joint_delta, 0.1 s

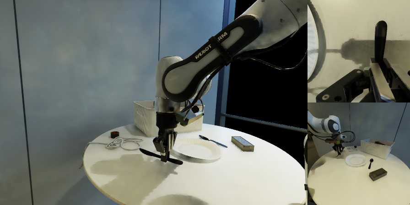R joints 21 -16 -11 -145 -4 130 -2, 425 77 41, 1 1 -100, -26 97 1, 14. Camera 29 492 322, 74 -66 -15, -66 -75 2

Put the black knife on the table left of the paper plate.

R501522502498500520509487
